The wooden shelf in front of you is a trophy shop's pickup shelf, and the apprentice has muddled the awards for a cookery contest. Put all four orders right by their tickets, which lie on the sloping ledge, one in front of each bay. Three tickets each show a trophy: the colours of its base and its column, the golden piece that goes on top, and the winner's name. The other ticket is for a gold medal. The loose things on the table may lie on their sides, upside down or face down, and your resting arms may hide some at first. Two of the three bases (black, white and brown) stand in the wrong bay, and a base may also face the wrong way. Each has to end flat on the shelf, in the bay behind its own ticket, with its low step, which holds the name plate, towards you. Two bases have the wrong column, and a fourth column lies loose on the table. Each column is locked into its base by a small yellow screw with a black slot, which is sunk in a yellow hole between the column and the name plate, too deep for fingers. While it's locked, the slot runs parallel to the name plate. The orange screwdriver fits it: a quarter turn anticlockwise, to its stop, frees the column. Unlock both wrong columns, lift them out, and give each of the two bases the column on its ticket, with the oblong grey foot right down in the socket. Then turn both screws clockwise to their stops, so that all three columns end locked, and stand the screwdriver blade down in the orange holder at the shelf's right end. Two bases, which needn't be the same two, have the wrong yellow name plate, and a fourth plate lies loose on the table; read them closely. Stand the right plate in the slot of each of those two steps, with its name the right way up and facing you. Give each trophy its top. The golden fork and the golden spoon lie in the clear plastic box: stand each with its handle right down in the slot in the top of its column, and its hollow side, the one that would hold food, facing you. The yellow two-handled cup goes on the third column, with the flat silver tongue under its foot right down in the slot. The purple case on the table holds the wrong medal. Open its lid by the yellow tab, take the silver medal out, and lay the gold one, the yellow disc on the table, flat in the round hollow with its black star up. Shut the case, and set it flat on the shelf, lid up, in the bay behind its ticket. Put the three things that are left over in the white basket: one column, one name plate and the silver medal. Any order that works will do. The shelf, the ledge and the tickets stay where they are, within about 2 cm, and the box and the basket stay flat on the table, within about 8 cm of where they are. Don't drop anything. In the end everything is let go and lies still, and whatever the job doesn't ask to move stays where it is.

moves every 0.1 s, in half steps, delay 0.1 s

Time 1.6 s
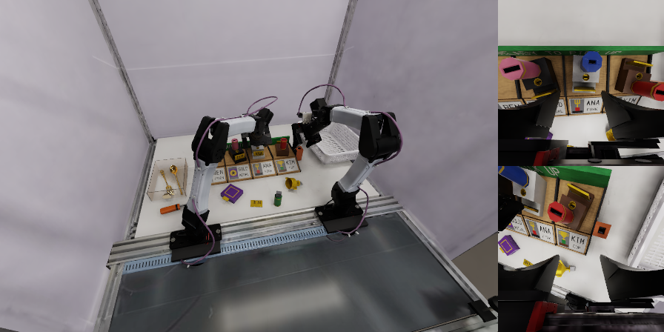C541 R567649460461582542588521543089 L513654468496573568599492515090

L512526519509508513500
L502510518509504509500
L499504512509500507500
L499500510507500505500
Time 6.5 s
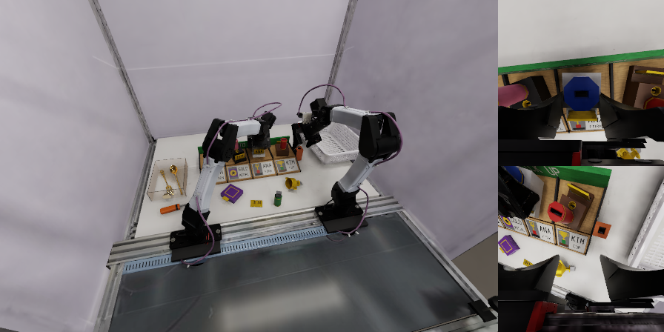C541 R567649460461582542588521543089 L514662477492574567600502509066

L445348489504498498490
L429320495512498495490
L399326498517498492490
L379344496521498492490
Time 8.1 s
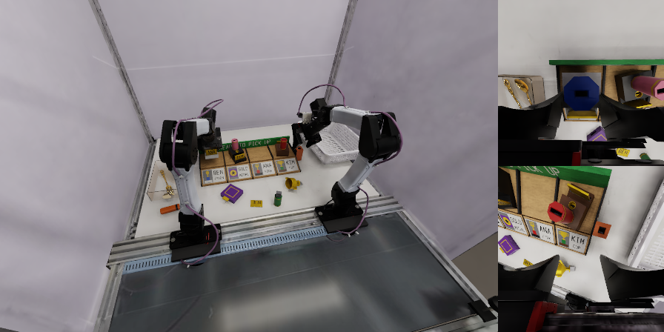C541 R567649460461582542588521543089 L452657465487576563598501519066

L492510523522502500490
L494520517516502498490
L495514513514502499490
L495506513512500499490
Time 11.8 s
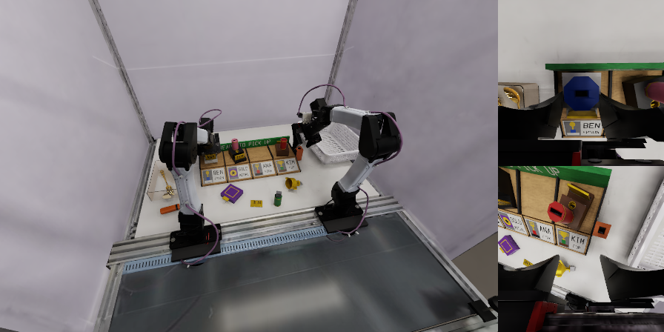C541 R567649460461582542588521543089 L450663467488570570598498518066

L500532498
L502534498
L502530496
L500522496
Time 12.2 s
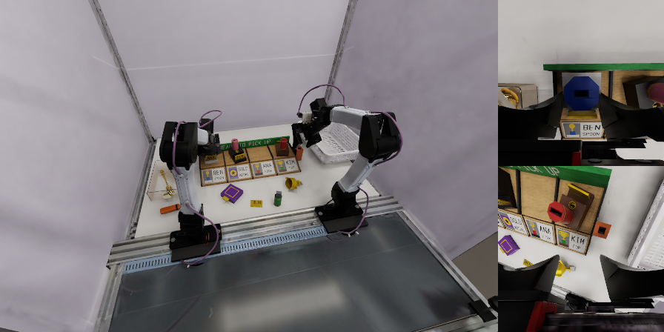C541 R567649460461582542588521543089 L450666467489571570598498518066

L500506500
L500506498
L500506498
L500506498
L500506498
L500506498
L500506498
L500504498
L500504498
L500504498
L500504498
L500504498
L500504498
L500504498
L500504498
L500504498
L500504498
L500504498498500500524
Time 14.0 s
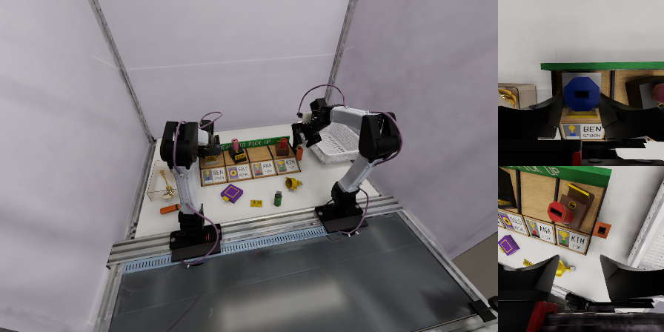C541 R567649460461582542588521543089 L450667467489571570598499518066

L500504498498500500524
L500504498498500500523
L499500494
L499494492
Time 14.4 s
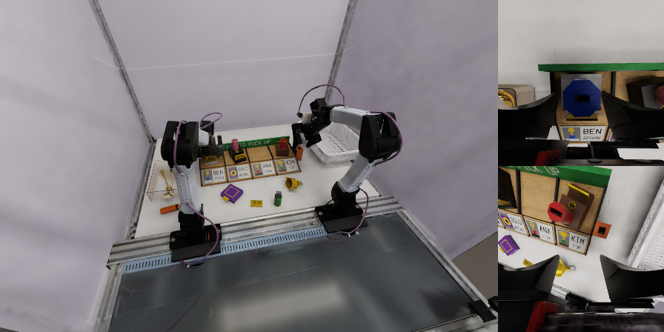C541 R567649460461582542588521543089 L450668468489571570598499518089

L499494492
L499494494
L499494494
L499494494
L503480472496500500500
L509464451494500501500
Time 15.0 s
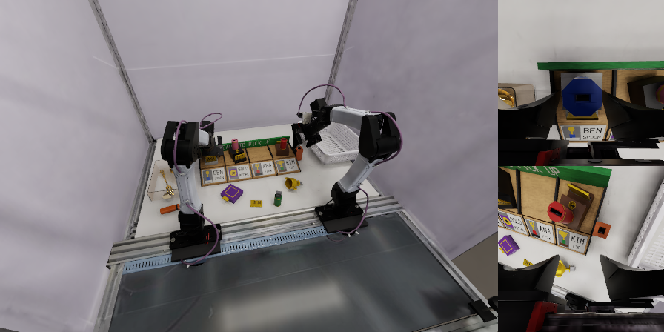C541 R567649460461582542588521543089 L450669467489572568598499518089

L510440441
L512426441494498503500
L513408469506488503500
L520398494515478507500
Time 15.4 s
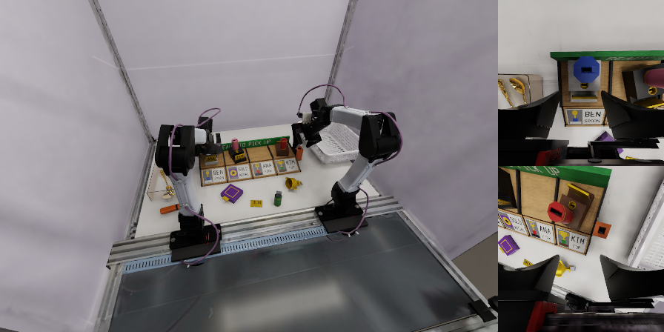C541 R567649460461582542588521543089 L450658459488573568598499518089

L562408518531468507500
L597420531545460510500
L633452521549458511500
L647470520553458511500
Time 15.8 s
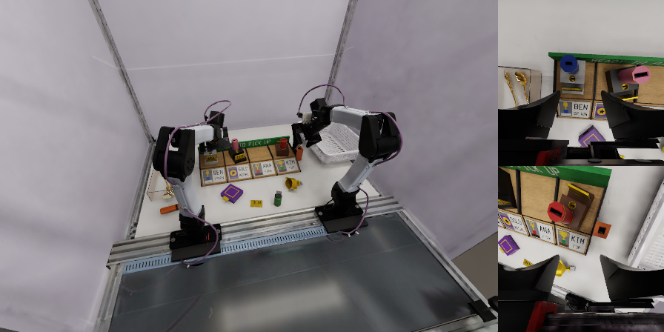C541 R567649460461582542588521543089 L462649459480565574597501525089

L633496525551460507500
L622512530547466503500
L579524530538472500500
L545532530530478497500
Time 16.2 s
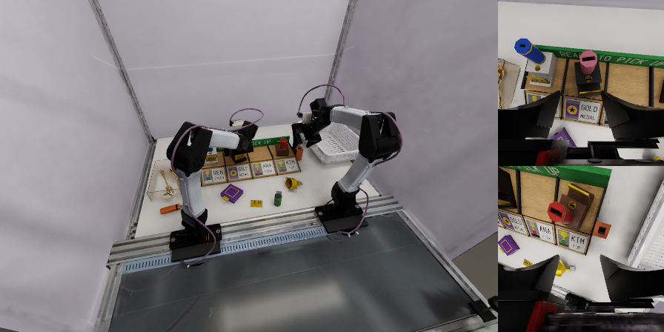C541 R567649460461582542588521543089 L487653459471551581595503532089

L512534525522482498500
L500540516514486501500
L497536506508490503500
L496526502506492503500
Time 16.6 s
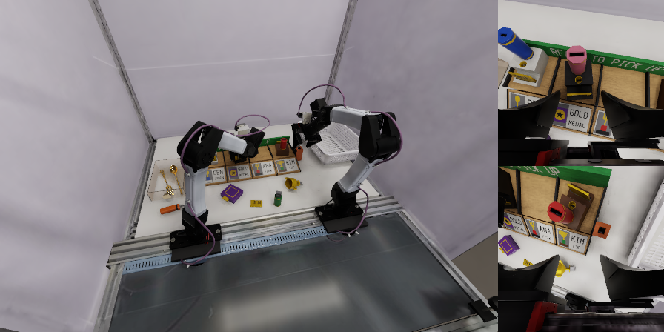C541 R567649460461582542588521543089 L490658461467545583593499537089

L498512502506492501500
L498506502506492501500
L496508502506492503500
L496508502504494504500
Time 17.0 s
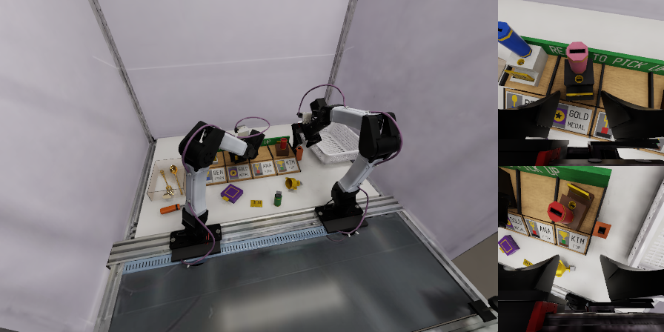C541 R567649460461582542588521543089 L490660462467544583593499538089

L496508500504494504500
L498506498
L500504498
hold
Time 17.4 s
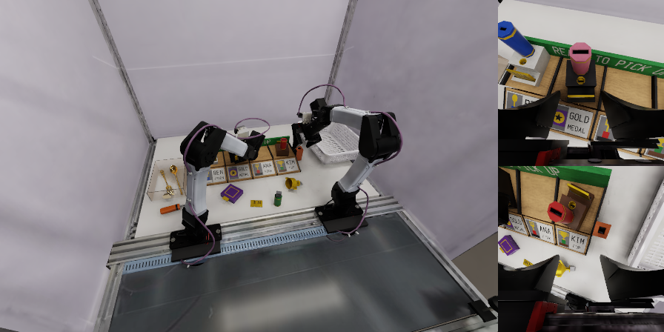C541 R567649460461582542588521543089 L489661462463542583591499541089

hold
hold
hold
L494508519
L488512539500502500500
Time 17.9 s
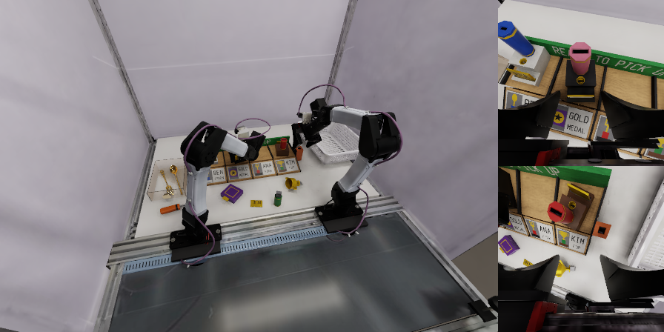C541 R567649460461582542588521543089 L489661462463541583591499541089

L481518550
L479516554
L485504552
L495496547502504496500
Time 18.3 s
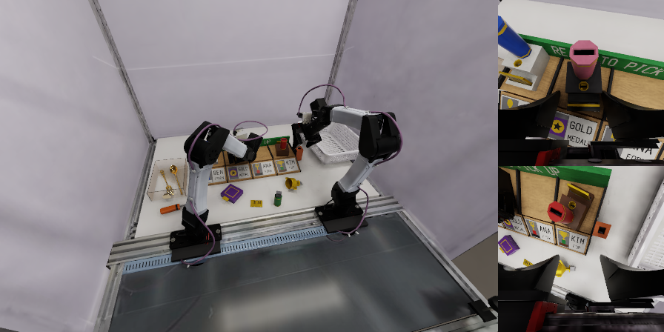C541 R567649460461582542588521543089 L485666466461542582590502543089

L503490536502506496500
L509484529502506496500
L510482523504506496500
L510480521503506494500
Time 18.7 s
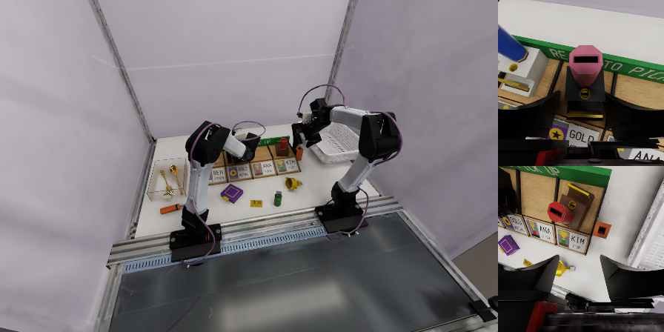C541 R567649460461582542588521543089 L484668468461542582590502543089

L510480521503506494500
L508482519502506496500
L506482518502504496500
L505486514
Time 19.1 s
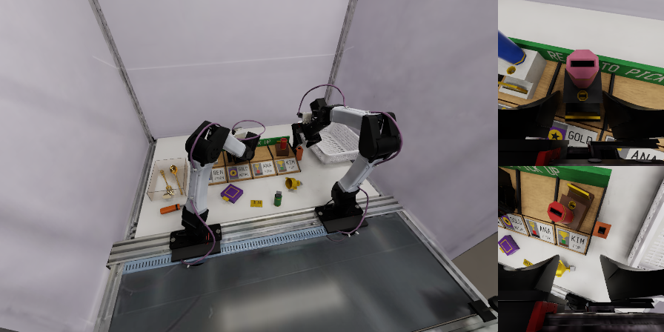C541 R567649460461582542588521543089 L485667470462542582591500541089

L505494506
hold
hold
hold
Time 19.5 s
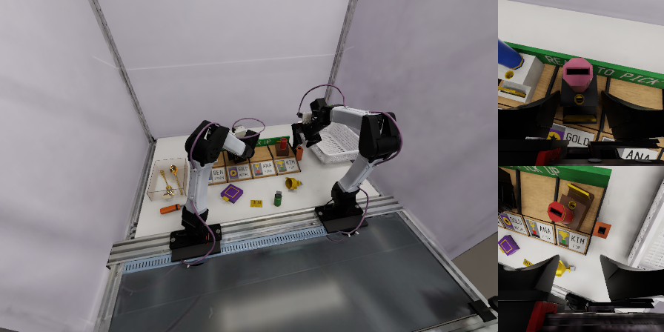C541 R567649460461582542588521543089 L485665471464542583591499540089

hold
L498500498500500500460
L498500498500500500460
L498500498500500500460
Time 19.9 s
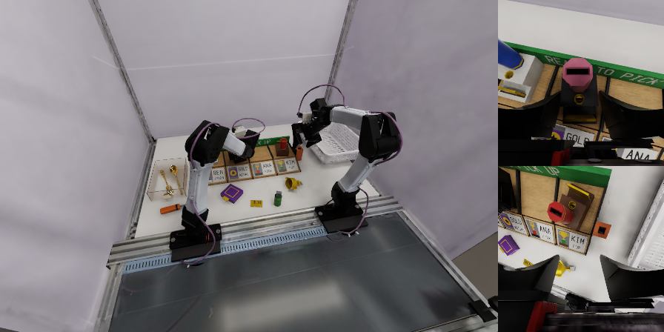C541 R567649460461582542588521543089 L485665471464542583591499540072

L500500498500500500460
L500500498500500500460
L500500498500500500460
hold
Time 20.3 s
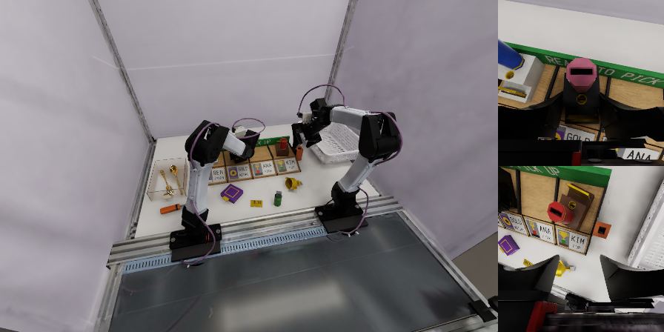C541 R567649460461582542588521543089 L485665471464542583592500540066

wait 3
L497482494498500502490
L495464490496500502490
L499442492
L505422493496502502490
L531408507502510500490
L552396521508516497490
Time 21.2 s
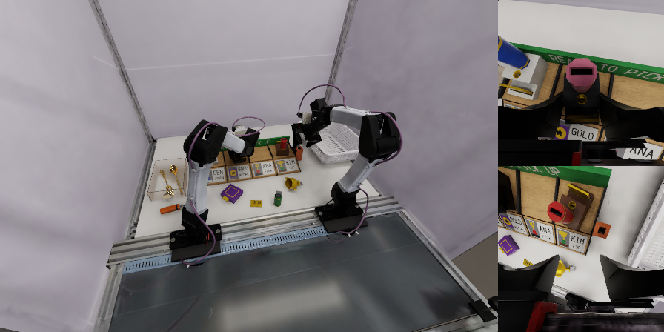C541 R567649460461582542588521543089 L484664469463547580592505539066

L590394537513526493490
L621396546515534490490
L638422551517538490490
L642458552515540492490
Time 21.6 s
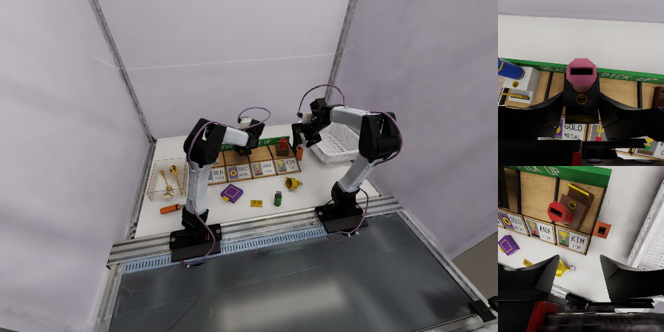C541 R567649460461582542588521543089 L496653473474546585596502529066

L615506543510532497490
L592526537510524497490
L559522530510514497490
L541504528513508493490
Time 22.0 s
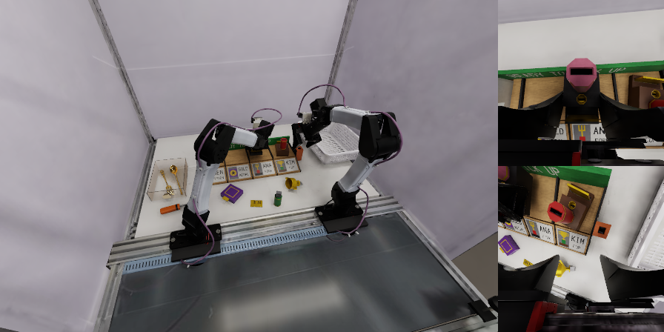C541 R567649460461582542588521543089 L510659476487548587599504513066

L531478529517504490490
L527462528519502488490
L523460526519500490490
L520462522517500490490
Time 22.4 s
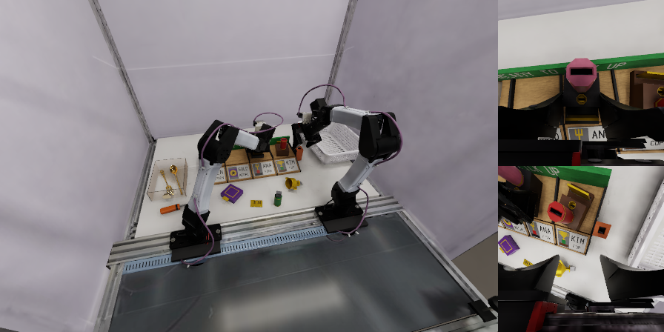C541 R567649460461582542588521543089 L512663477489548587599504511066

L520464522515500490490
L518466520515500490490
L518468518513500493490
L515472515511500493490
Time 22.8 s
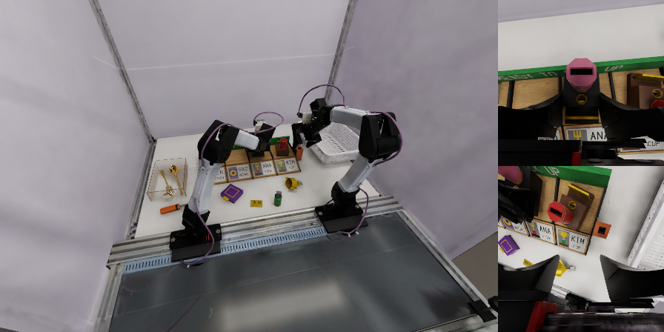C541 R567649460461582542588521543089 L513661479490546588599502510066

L511476511510500495490
L505484508506498497490
L498492504
L496496502
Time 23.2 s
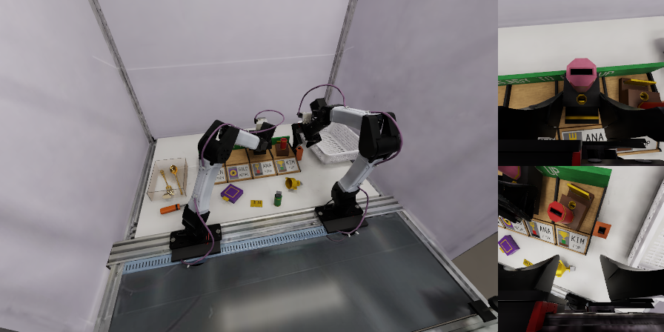C541 R567649460461582542588521543089 L515659480492543590600499510066

L494500499
L494504499
L494506499
L496506496
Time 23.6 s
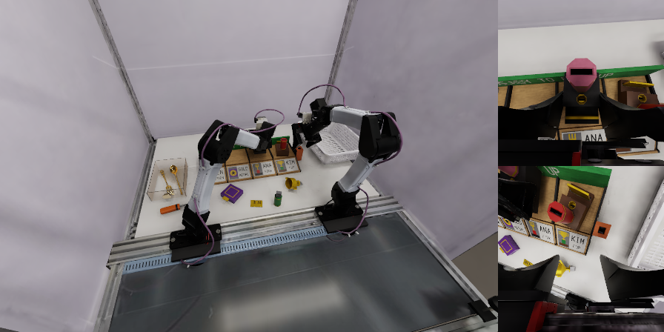C541 R567649460461582542588521543089 L515658480491542590599499510066

L496506498
L496506498
L498506498
L498506498
L498506496
L498504498
hold
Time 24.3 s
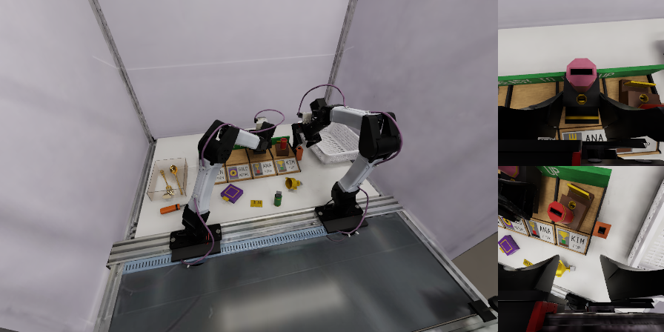C541 R567649460461582542588521543089 L515658480491542590599499511066

hold
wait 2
L498510500
L494520503500500498490
L494530503
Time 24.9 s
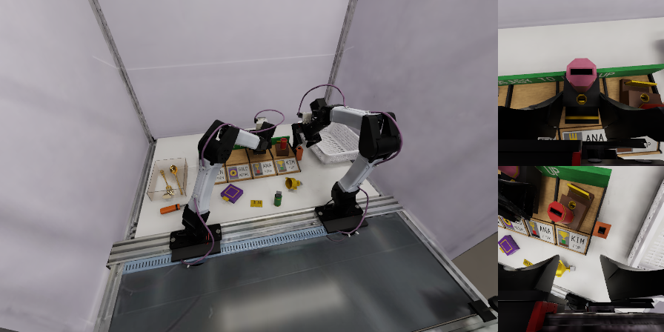C541 R567649460461582542588521543089 L515659480491543590599500511066

L496538500
L498542498
L497544494498500498490
L498534496
